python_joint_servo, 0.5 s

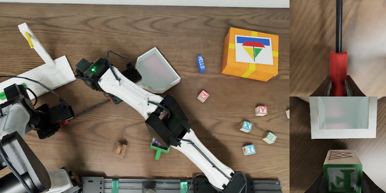R joints 52 154 142 -83 19 107, 346 97 27, 19 -29 -94, -81 -59 1, 30. L joints 30 89 43 -46 14 92, 213 329 34, 10 -21 -97, -88 -47 2, 16. Camera 27 30 892, 33 -1 -95, 1 -100 2
right.servo_j([0.901, 2.693, 2.475, -1.456, 0.331, 1.867])
right.gripper.move(0.030)
left.servo_j([0.527, 1.553, 0.756, -0.800, 0.240, 1.611])
left.gripper.move(0.016)

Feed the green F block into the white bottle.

right.servo_j([0.894, 2.684, 2.463, -1.442, 0.320, 1.856])
right.gripper.move(0.000)
left.gripper.move(0.000)
